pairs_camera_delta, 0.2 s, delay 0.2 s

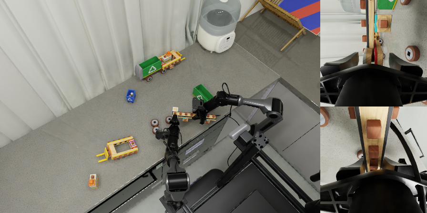R 202 53 1324, -52 49 70, -9 78 -62, 31. L 84 80 1312, 9 -77 63, -2 63 78, 63. Camera 1302, 0 -52 -85

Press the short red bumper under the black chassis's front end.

R: position x=+0 y=+0 z=+0 rotation rx=+0.0 ry=+0.0 rz=-0.1 grip=-31 | L: position x=+0 y=+0 z=+0 rotation rx=+0.5 ry=-0.5 rz=+0.3 grip=-42
